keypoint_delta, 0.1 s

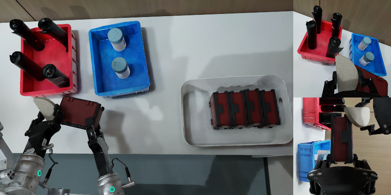R -201 665 96, -33 12 94, -6 -99 11, 46. L -305 621 124, -5 53 84, 92 -31 25, 46. Camera 861, -9 96 25, 100 9 0

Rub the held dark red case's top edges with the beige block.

R500500500497453505503545495 L539500491496499499504496502
